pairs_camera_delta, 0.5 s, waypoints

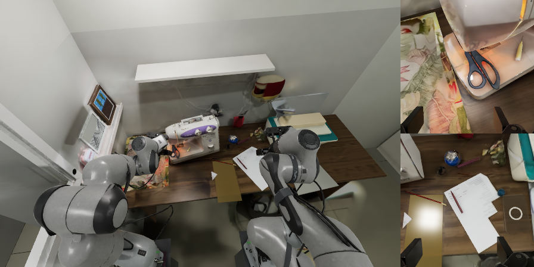R 339 97 909, 0 22 97, 100 -8 2, 88. L -235 123 1146, 12 22 97, 98 14 -15, 83. Camera 1159, -3 -63 -77

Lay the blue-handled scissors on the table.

L: position x=+57 y=+6 z=+94 rotation rx=+9.8 ry=-10.4 rz=-13.6 grip=+1
